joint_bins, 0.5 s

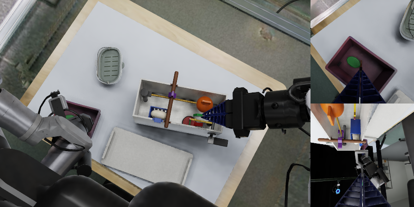R joints -53 -27 29 -59 -98 93 -3, 334 1 274, -38 70 -61, -88 -47 1, 4. L joints -32 64 -98 -122 2 81 -63, 158 347 77, 31 39 -87, 78 -62 0, 5. Camera 149 44 1125, 17 10 -98, 50 -86 0

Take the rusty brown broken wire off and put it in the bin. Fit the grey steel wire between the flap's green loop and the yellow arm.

122 124 140 131 117 125 125 0 129 125 128 134 127 126 128 0
